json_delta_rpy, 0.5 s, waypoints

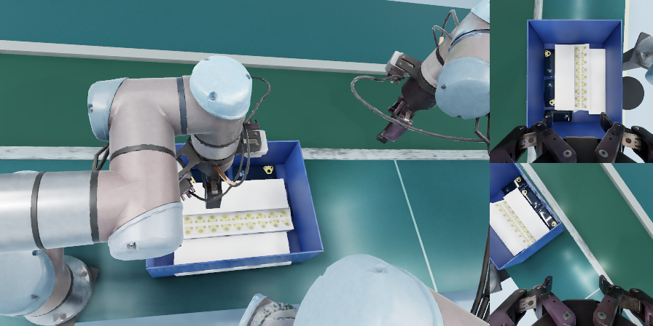R 519 -304 308, 1 0 -100, 97 -26 0, 87. L 276 43 252, 0 0 -100, -92 -38 0, 87. Camera 22 -3 862, 47 -2 -88, 26 -95 16

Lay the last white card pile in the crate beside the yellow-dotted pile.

{"done": true}
